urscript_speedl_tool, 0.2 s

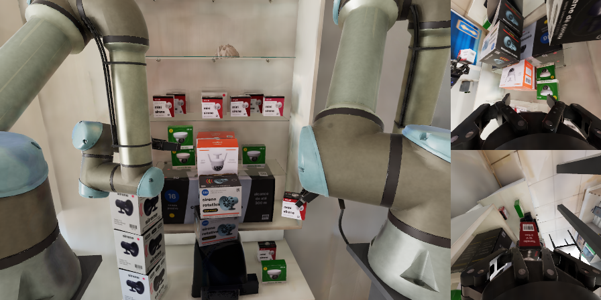R 268 438 866, -56 81 17, -30 -1 -95, 41. L -194 233 887, 51 30 81, -85 0 53, 87. Camera 856, 0 27 96, 100 0 0

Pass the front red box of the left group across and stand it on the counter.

speedl(in_tool([0.199, -0.024, 0.178, -0.16, -0.01, -0.28]), a=5) # right
rq_move(251) # right
speedl(in_tool([-0.010, 0.168, 0.062, 0.00, 0.00, 0.00]), a=5) # left
rq_move(0) # left
